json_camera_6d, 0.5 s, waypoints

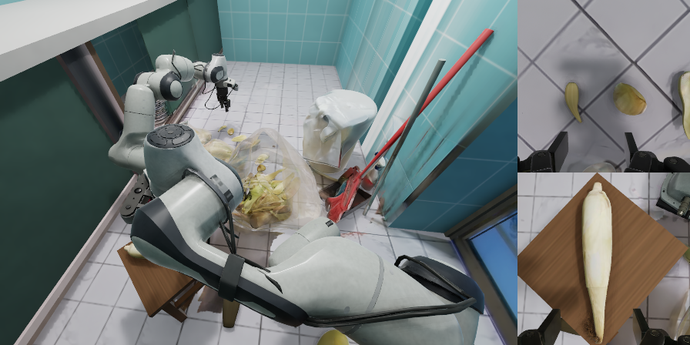R -226 168 568, -26 63 73, 7 -74 67, 70. L -241 -451 1456, -1 66 75, 63 59 -51, 56. Camera 983, 0 -67 -74
{"right": {"position": [-0.226, 0.168, 0.568], "rotation": [-0.963, -0.223, -0.150, 0.067, -0.741, 0.669], "gripper": 0.070}, "left": {"position": [-0.241, -0.451, 1.456], "rotation": [0.779, -0.465, 0.421, 0.627, 0.591, -0.507], "gripper": 0.056}}

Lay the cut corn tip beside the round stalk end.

{"right": {"position": [-0.226, 0.168, 0.567], "rotation": [-0.964, -0.223, -0.147, 0.069, -0.740, 0.669], "gripper": 0.069}, "left": {"position": [-0.231, -0.440, 1.402], "rotation": [0.772, -0.467, 0.431, 0.635, 0.569, -0.522], "gripper": 0.056}}
